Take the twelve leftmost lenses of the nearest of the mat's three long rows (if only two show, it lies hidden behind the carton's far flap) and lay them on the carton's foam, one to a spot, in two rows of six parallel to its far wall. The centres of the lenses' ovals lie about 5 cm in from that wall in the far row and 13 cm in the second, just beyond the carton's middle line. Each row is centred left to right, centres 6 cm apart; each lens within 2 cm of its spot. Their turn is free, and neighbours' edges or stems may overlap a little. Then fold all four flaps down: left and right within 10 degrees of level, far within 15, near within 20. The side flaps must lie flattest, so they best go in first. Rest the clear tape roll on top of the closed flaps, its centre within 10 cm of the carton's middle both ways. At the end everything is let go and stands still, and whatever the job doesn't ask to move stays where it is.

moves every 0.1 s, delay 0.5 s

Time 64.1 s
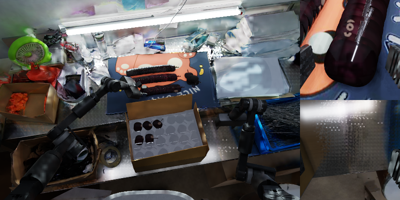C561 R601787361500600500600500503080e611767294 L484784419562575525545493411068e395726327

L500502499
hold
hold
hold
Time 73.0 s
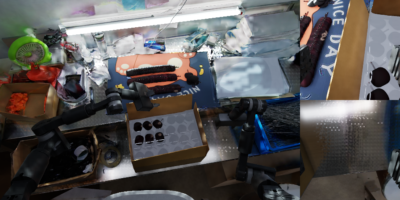C561 R601787361500600500600500503080e611767294 L502745387564571528534507406073e381717330

L499502505e501501500
L498507516e505503499
L497515529499498500500e510506499
L494523540497496499500e515508499
L491531544496495499500e518510498
L488538545495495500500e521511497
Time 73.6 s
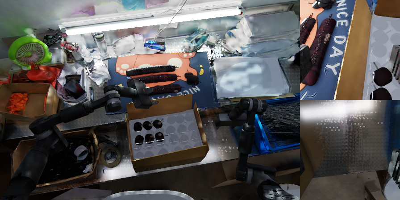C561 R601787361500600500600500503080e611767294 L501745388564572528534507406073e381715330

L486544540494495500500e523511497
L486547533494495499500e522511496
L486548524494496499500e519510496
L488544515494497499500e517509496
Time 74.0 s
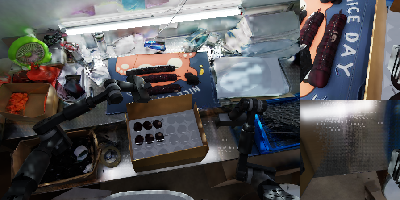C561 R601787361500600500600500503080e611767294 L497754403563572529538505407073e385718330

L491536508495497499500e514507496
L495522504497498499500e508504498
L499509501e504501499
hold
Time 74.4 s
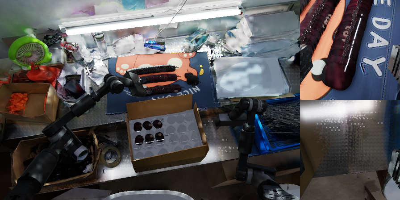C561 R601787361500600500600500503080e611767294 L490773418562574527543498410073e393722329

hold
hold
hold
L499501500
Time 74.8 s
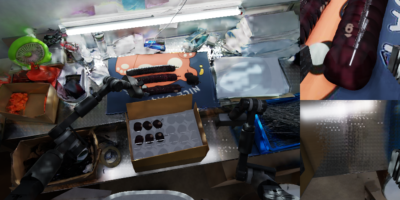C561 R601787361500600500600500503080e611767294 L487783420562574526545493411073e397724328

L498503500
L498503501
L499503501
L499502501
L499502500
L499502500
L498502501
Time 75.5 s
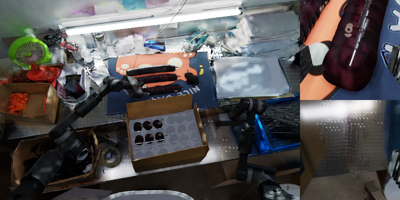C561 R601787361500600500600500503080e611767294 L487784420562574526545493411073e397724328

L498502501
L499502501
L499502500
L499502500
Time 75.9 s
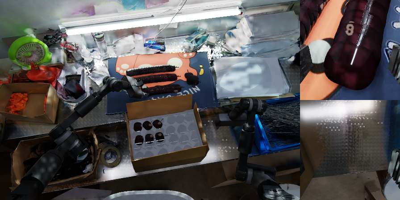C561 R601787361500600500600500503080e611767294 L487784420562574526545493411073e397724328

L499502501
L499502501
hold
hold
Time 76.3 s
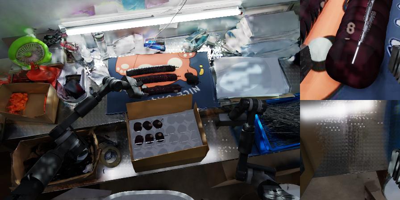C561 R601787361500600500600500503080e611767294 L486785421562574526545493411073e397724328

hold
hold
hold
L500503499
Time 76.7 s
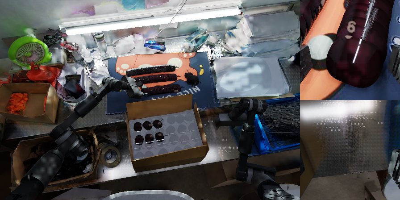C561 R601787361500600500600500503080e611767294 L486786421562574526545493411073e397725328

L500505500
L500504500
L500503499
L500502500
L500503500
L500502500
L499501501500500500490
L499501502500500500490
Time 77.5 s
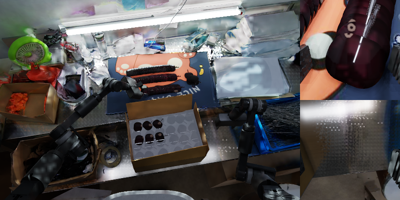C561 R601787361500600500600500503080e611767294 L486787421562574526545493411073e398725328

L499500502500500500495
L500500501500500500486
L500500500500500500486
L500500500499500500493
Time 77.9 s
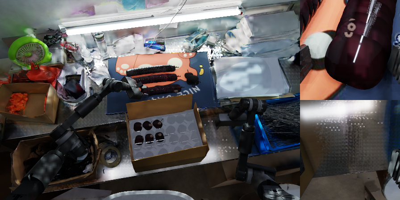C561 R601787361500600500600500503080e611767294 L485788421562574526545493411066e398725328

L500501500499500500493
L500500500500500500493
L499494499
L498489499
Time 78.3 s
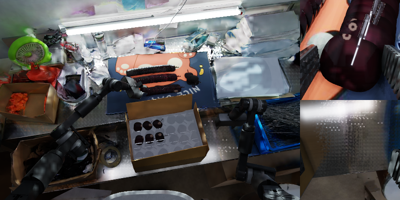C561 R601787361500600500600500503080e611767294 L485788422562574526545494411057e399725328

L498492500
L498497501
hold
hold
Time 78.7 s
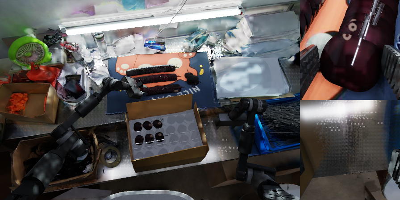C561 R601787361500600500600500503080e611767294 L486787421562574525545493411057e399724328

hold
L513486499502501499490e503496502
L547449492506503497490e509486506
L585410474510507494504e518474510
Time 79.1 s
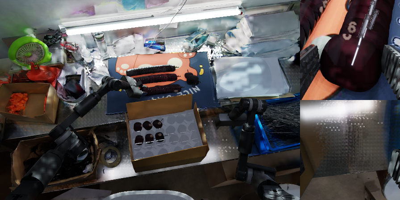C561 R601787361500600500600500503080e611767294 L485785421562574525545493411057e398723328

L608387448512512491490e523466511
L567431461508509495493e515478507
L560439451507509495494e515478505
L566434434505509494493e516475505
L553446440505510495490e515479504
L520479474503505499490e506491501
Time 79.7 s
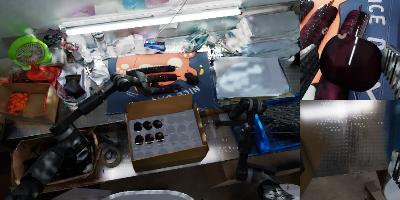C561 R601787361500600500600500503080e611767294 L515754412570566528538499407057e402716331

L504496495500501500504
L501499500500500500490
L500500501500500500493
L500500500500500500494
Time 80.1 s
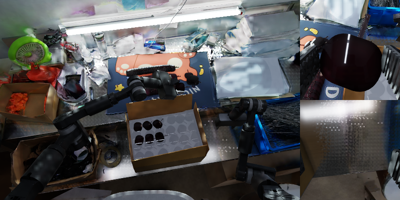C561 R601787361500600500600500503080e611767294 L539730390578558524526505403057e408708333

L500503499500499500493e500502499
L499512497499499502490e502509497
L498525494498498504490e506519494
L499535491496496504504e508528490
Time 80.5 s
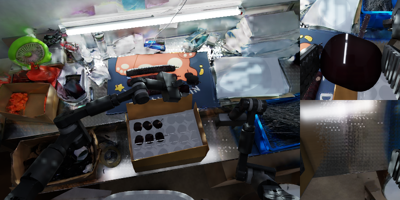C561 R601787361500600500600500503080e611767294 L540730389578558523525505403057e409707333

L498544488495494505500e509535486
L496549486495492506490e511541482
L495552484495491506490e512545478
L493553482495489506490e513547473
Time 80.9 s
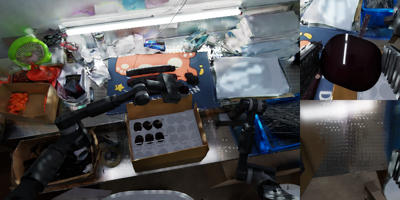C561 R601787361500600500600500503080e611767294 L539735389575561525527505404057e410711332

L491551482495487506504e514547470
L489549481495486505500e514546466
L487545481495484504490e514544464
L484541482495483504490e514540462
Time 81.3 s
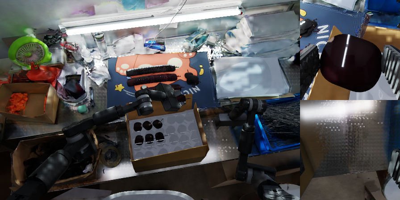C561 R601787361500600500600500503080e611767294 L537754384566569529538502408057e414726325

L484535482495484503490e513535463
L484529483496484502490e511530465
L484524484497485502490e510525468
L486520486497488501490e508520473
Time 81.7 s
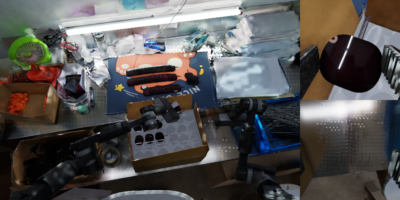C561 R601787361500600500600500503080e611767294 L531773378553576538558501418057e420744313

L489515490498491501490e506514479
L494509494499495501490e504508488
L499503496e502503495
L500501499499500500504
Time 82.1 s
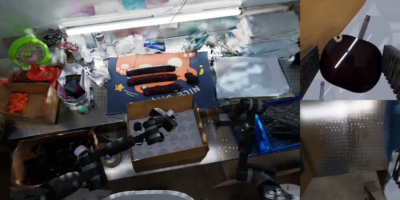C561 R601787361500600500600500503080e611767294 L524785373539580546576501435057e425756300

L500500500500500500490
L500500500500500500493
L500500500500500500494
L500500500500500500493
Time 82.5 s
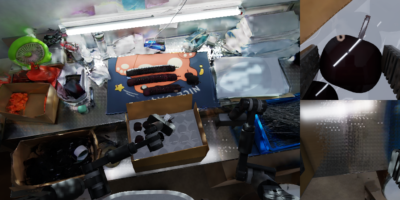C561 R601787361500600500600500503080e611767294 L521788370534581548581501441057e427760294

L500500500500500500515
L500500500500500500515
L500500500500500500507
hold
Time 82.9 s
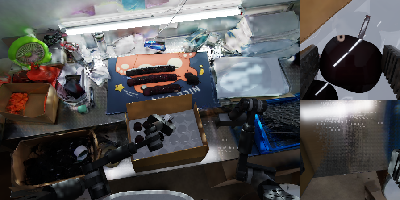C561 R601787361500600500600500503080e611767294 L521788370534581548581500441057e427760294

hold
hold
hold
hold
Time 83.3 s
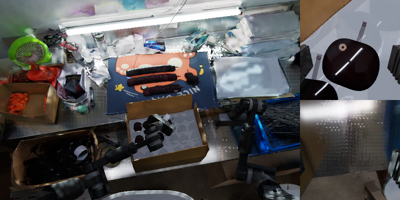C561 R601787361500600500600500503080e611767294 L521788370534581548581500441072e427760294

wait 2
L501498501500501500500e499499502
L505491504501504499500e497494510
L509482508501509499500e494486521
L510473512502513500500e491478531
L512463514504515500500e489470538
L513456514504517499500e487463542
L512449514505519499500e485456544
L510444513506519499500e484449543
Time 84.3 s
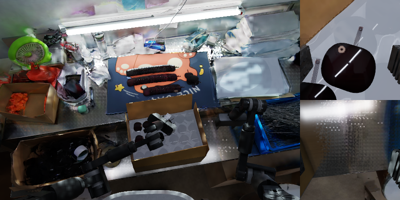C561 R601787361500600500600500503080e611767294 L523785371538581545577499436072e425757298

L508440510505518499500e484444541
L505438507505518499500e485441537
L504438503506517499500e485441531
L502442501505514499500e486444525
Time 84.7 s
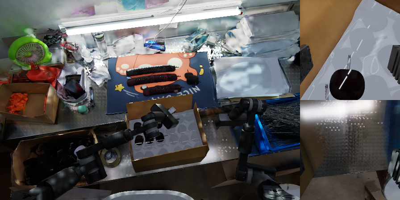C561 R601787361500600500600500503080e611767294 L529769374550578536557501418072e420743313

L501448499505512499500e488448520
L500455498504510499500e489456514
L498466499503507499500e492467509
L499479500502503499500e495480505
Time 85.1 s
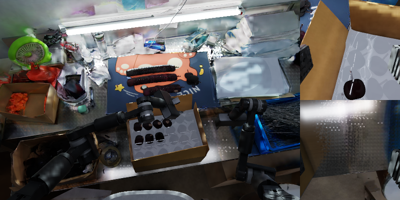C561 R601787361500600500600500503080e611767294 L533745375561575525533505406072e414722327

L499492501e498492502
L499498501
hold
hold
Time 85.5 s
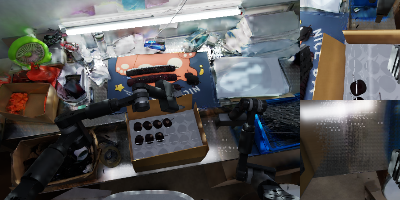C561 R601787361500600500600500503080e611767294 L534727374566573519518509402072e410705334

hold
L498504507e500502500
L491516527498497499500e497508499
L479533551495493498500e493517497
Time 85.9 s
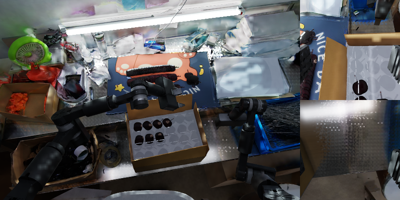C561 R601787361500600500600500503080e611767294 L533725374566573519518510402072e408702335

L465552569494491498500e490524495
L452570576493489498500e489529494
L440583573492487499500e488531492
L434589561491487500500e489530491
L435587545492488500500e490527491
L446573528494490500500e491522492
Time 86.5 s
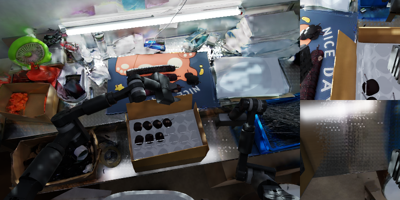C561 R601787361500600500600500503080e611767294 L525737392566572521524506403072e406707333

L465548514496494501500e494514495
L485520504498498501500e499505498
L497503500
hold
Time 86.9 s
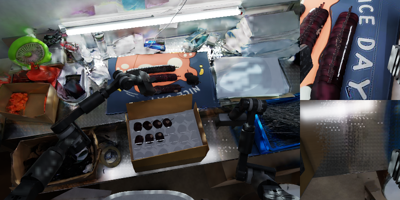C561 R601787361500600500600500503080e611767294 L499771417564573525540496409072e402718330

hold
hold
hold
L500502500
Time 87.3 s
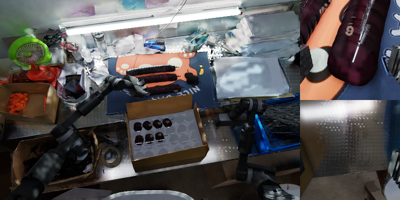C561 R601787361500600500600500503080e611767294 L490783421562574526545493411072e400722329

L500503500
L500503499
L500502500
L500502500
L500502500
L500502499
L500503499
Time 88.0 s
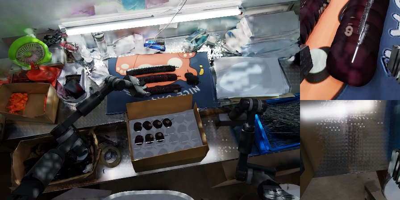C561 R601787361500600500600500503080e611767294 L490783420562575525545493411072e400723329

L500503500
L500502500
L500502500
L500502500
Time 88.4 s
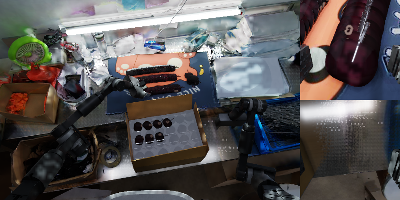C561 R601787361500600500600500503080e611767294 L490784420562575525545493411072e400723329

L500502499
hold
hold
hold
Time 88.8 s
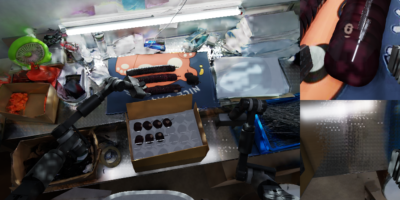C561 R601787361500600500600500503080e611767294 L490785420562575525545493411072e400723328

hold
L500502501
L500504501
L500504501
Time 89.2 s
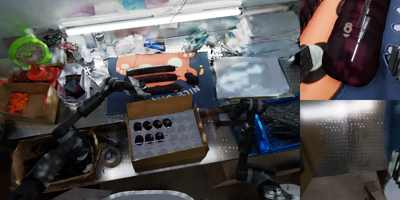C561 R601787361500600500600500503080e611767294 L490786420562575525545493411072e401724328

L501503500
L501503500
L500502500
L500501500
L500501500500500500490
L500501501500500500490
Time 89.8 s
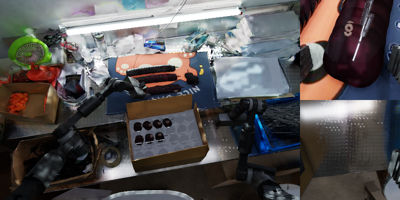C561 R601787361500600500600500503080e611767294 L489787421562575525545493411072e401724328

L500501501500500500483
L500500500500500500486
L500500499500500500493
L500500500500500500493
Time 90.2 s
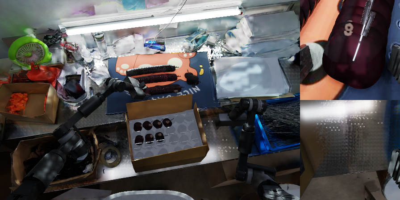C561 R601787361500600500600500503080e611767294 L489788421562574526545493411067e402724328

L500500500500500500493
L499494499
L498488499
L498492500
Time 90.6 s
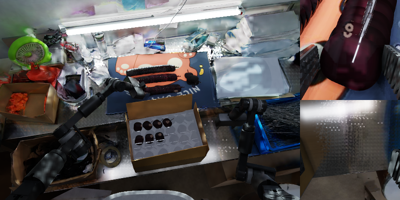C561 R601787361500600500600500503080e611767294 L490788421562574526545493411058e402724328

L499497501
hold
hold
hold
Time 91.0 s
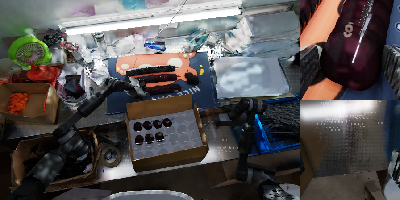C561 R601787361500600500600500503080e611767294 L489786420562574525545493411058e401724328

hold
L503493499e499499501
L511475497504502501490e497495502
L522453492508505502490e493491505
L529437484511506503490e492486506
L533428474512507502490e490484507
L534428462513507502490e489483507
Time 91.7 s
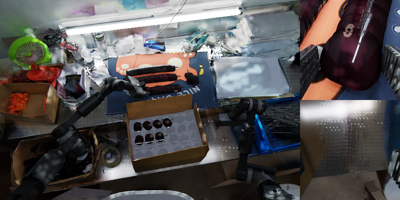C561 R601787361500600500600500503080e611767294 L490784420562574526545493411058e399723329

L531434455513506501490e489483507
L525445453511506500490e490484506
L517459460508505500490e492487504
L510476473505503500490e496492503
